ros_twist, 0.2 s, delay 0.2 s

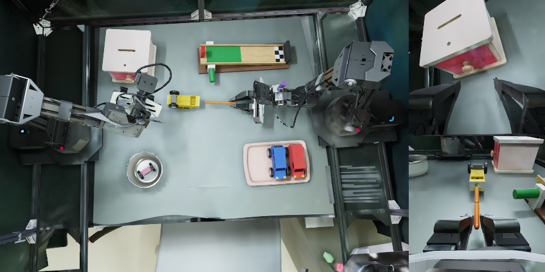R 77 -90 37, 10 94 -34, 100 -10 1, 7. L 121 234 99, 73 14 -66, -23 -87 -44, 48. Camera -213 25 1029, 18 -1 -98, -6 -100 0

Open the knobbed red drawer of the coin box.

right_twist: {linear: {x: 0.000, y: 0.000, z: 0.000}, angular: {x: 0.00, y: 0.00, z: 0.00}}
right_gripper: {position: 0.000}
left_twist: {linear: {x: 0.060, y: 0.040, z: -0.072}, angular: {x: 0.01, y: 0.07, z: 0.09}}
left_gripper: {position: 0.049}
